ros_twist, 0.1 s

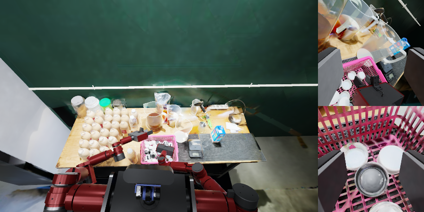R 478 -99 60, 72 -19 -66, -25 -97 1, 48. L 480 64 288, 58 -74 -35, -44 -64 63, 57. Camera -64 -32 1269, 64 2 -77, 5 -100 1

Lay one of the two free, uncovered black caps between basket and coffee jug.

right_twist: {linear: {x: 0.009, y: -0.002, z: -0.040}, angular: {x: 0.00, y: 0.00, z: 0.00}}
right_gripper: {position: 0.047}
left_twist: {linear: {x: 0.000, y: 0.000, z: 0.000}, angular: {x: 0.00, y: 0.00, z: 0.00}}
left_gripper: {position: 0.056}
